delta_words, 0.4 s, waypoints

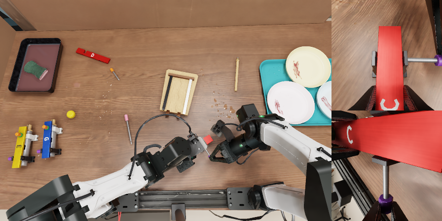R 149 731 74, -65 70 -29, 61 71 36, 12. L 77 726 106, 61 71 35, 50 0 -87, 26. Camera 795, -2 95 32, 100 3 0

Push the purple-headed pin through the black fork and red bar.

R left 7 away 11 tipnear 1 close 12 L left 1 away 2 tipaway 0 close 26
